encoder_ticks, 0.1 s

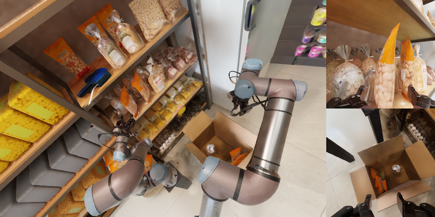R joints 107 -50 33 -59 -87 44, 606 83 1002, -24 -3 -97, 43 89 -13, 50. L joints 161 -101 148 -230 -117 180, 124 660 1081, 72 69 2, 69 -72 0, 80. Camera 165 -101 1802, 18 60 -78, 67 -65 -35
3267,1477,2427,1374,1060,2552,50,3881,903,3734,-563,713,4092,80

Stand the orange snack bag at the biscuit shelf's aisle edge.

3267,1477,2427,1374,1060,2552,50,3892,891,3742,-559,702,4092,80
